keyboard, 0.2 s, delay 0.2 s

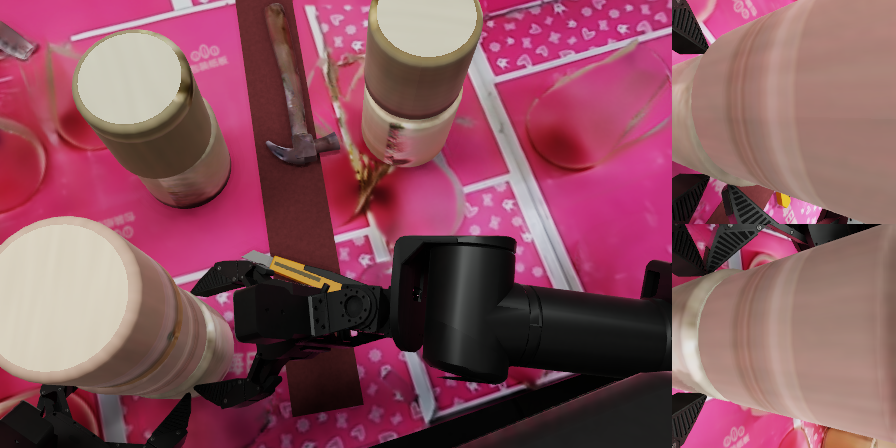R -167 774 107, -82 57 -8, -10 -1 99, 103. L -212 790 80, 43 57 70, 85 1 -52, 104. Camera 870, 0 95 31, 100 0 0

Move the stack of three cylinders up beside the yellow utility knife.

R> d6 f9 w10 i1 e1 l1 x11 L> a9 f9 s3 k1 q1 j1 x11
